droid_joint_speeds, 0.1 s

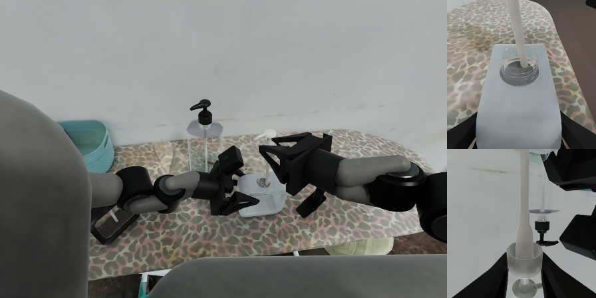R joints -93 72 -125 -138 -119 26 -23, 354 -29 214, 75 60 -28, -62 78 2, 30. L joints -51 65 -88 -118 36 -15 -20, 342 -4 82, 11 -92 -38, -99 -12 0, 50. Torso joints 444. Base. Camera 64 61 509, 70 -1 -72, -1 -100 0

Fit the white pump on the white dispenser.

[-0.20, 0.20, -0.05, -0.12, 0.16, -0.29, 0.19, 0.73, 0.00, 0.00, 0.00, 0.00, 0.00, 0.00, 0.00, 0.56, 0.000, 0.000, 0.000, 0.00]
